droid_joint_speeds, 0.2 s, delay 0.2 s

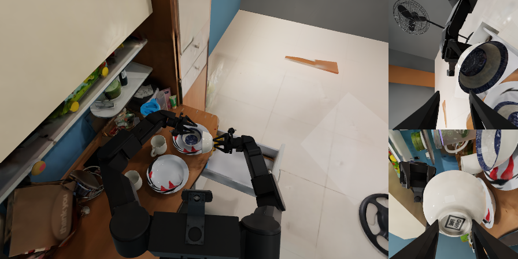R joints -36 20 24 -72 -120 -20 75, 500 -72 155, -1 100 -6, -17 -6 -98, 43. L joints 70 -29 -70 66 -23 -30 61, 534 41 227, -12 -95 -28, -37 31 -88, 39. Camera -141 -5 1199, 57 4 -82, 7 -100 0

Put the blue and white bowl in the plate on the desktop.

[-0.01, 0.00, 0.01, 0.02, 0.00, -0.02, 0.00, 1.00, -0.01, -0.01, 0.01, 0.01, 0.00, 0.00, 0.00, 0.60]
